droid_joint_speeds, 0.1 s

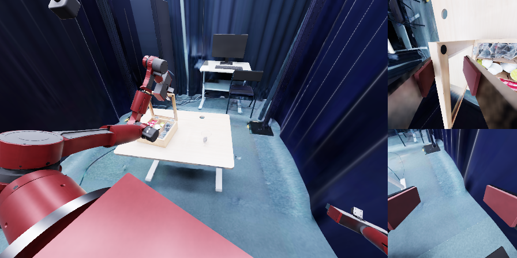R joints 114 -76 -83 -88 16 67 -7, 630 -437 -14, 74 -2 -67, -3 -100 0, 92. L joints -145 -76 94 -88 -8 109 77, 711 600 290, 54 13 -83, -81 -19 -56, 38. Torso joints 431. Base. Head 31 39. Camera 83 30 674, 67 40 -63, 51 -86 0

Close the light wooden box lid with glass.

[0.00, 0.00, 0.00, 0.00, 0.00, 0.00, 0.00, 0.00, 0.17, 0.00, -0.07, -0.42, 0.02, 0.13, -0.02, 0.59, 0.000, 0.000, 0.000, 0.00, 0.00, 0.00]
